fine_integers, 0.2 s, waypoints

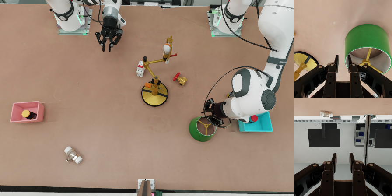R 328 -215 213, 99 -6 -12, 6 100 0, 29. L 642 299 106, -9 -32 -94, 90 38 -22, 24. Camera 889 6 1027, -34 -1 -94, -1 100 0
32764,-21544,21278,459,16886,-431,2904,64192,29943,10629,16164,25312,-4997,2356

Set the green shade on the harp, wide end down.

32765,-21549,21275,432,16858,-461,2919,64954,29655,11463,15754,25490,-4759,2416
